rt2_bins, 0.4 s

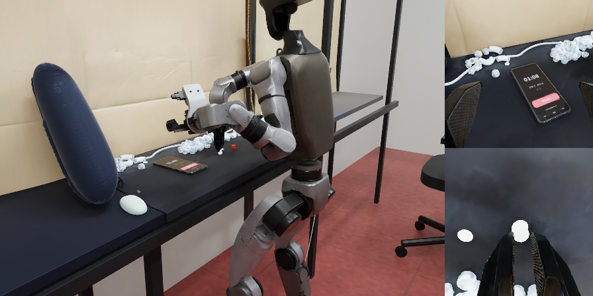R 256 23 22, 0 0 -100, -36 93 0, 12. L 162 280 170, 89 -35 -29, -36 -93 2, 82. Camera -557 996 404, 61 -74 -29, -77 -63 -1

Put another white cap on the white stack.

0 128 128 128 128 128 127 181 128 128 128 128 128 128 0
